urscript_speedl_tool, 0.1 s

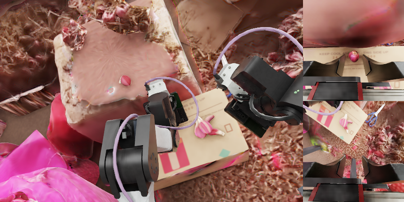R 26 733 262, -39 86 32, 63 -1 77, 57. L -240 927 372, -19 66 72, 97 1 25, 61. Camera 1114, -28 87 40, 95 31 0

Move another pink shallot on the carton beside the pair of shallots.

speedl(in_tool([0.000, 0.000, 0.000, 0.00, 0.00, 0.00]), a=5) # right
rq_move(86) # right
speedl(in_tool([-0.043, -0.009, -0.006, 0.01, -0.08, 0.01]), a=5) # left
rq_move(75) # left
